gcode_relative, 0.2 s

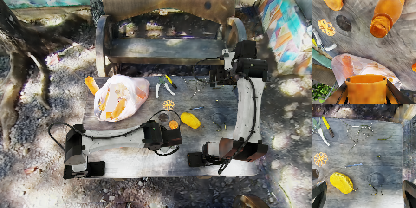R 274 -361 309, 48 -2 -88, -2 -100 2, 98. L 123 -38 163, 56 3 -83, -61 70 -38, 40. Camera -156 -42 937, 47 -3 -88, -9 -100 -1

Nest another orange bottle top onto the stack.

T1 G91 G1 X0.0 Y0.0 Z0.0 A0.0 B0.0 C0.0 S98.2
T2 G91 G1 X-6.3 Y-10.5 Z3.7 A10.4 B-4.6 C-8.2 S29.0
